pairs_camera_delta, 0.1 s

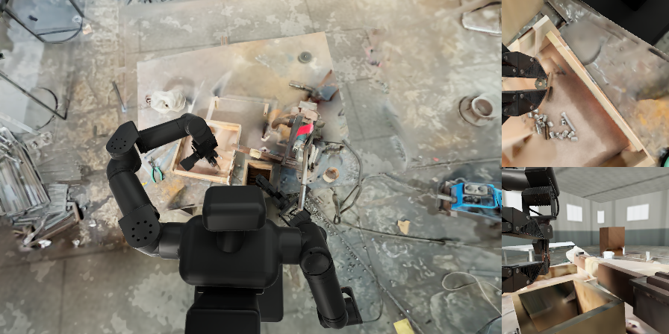R 37 54 1079, -66 -67 35, 8 40 91, 35. L -192 -22 1200, -2 31 95, -67 -71 22, 18. Camera 1254, 1 -30 -95

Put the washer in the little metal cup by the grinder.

R: position x=-4 y=-2 z=+1 rotation rx=+0.0 ry=+0.1 rz=+0.0 grip=+40 | L: position x=+1 y=-1 z=-2 rotation rx=-0.6 ry=-0.3 rz=-2.2 grip=-18
